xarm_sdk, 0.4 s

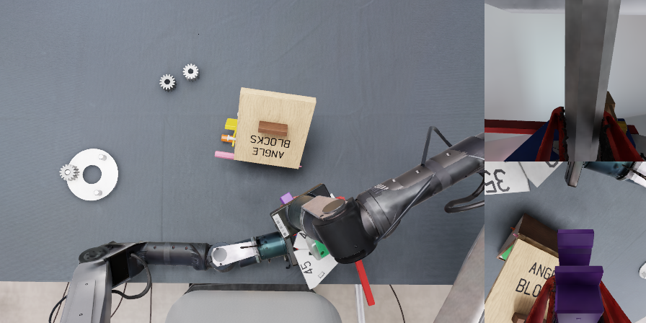R 281 -81 275, 15 20 -97, -49 86 10, 20. L 208 -165 103, 24 -97 0, 97 24 0, 24. Camera 279 0 995, 11 1 -99, -2 -100 -1
right.set_servo_cartesian([281.4, -81.2, 275.2, 173.9, 13.3, -151.7])
right.set_gripper_position(169)
left.set_servo_cartesian([208.3, -164.9, 103.0, 43.7, 89.7, -32.7])
left.set_gripper_position(207)

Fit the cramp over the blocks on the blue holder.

right.set_servo_cartesian([266.0, -71.5, 279.8, 177.2, 15.5, -140.3])
right.set_gripper_position(0)
left.set_servo_cartesian([208.2, -164.7, 103.0, 52.9, 89.7, -23.5])
left.set_gripper_position(1)
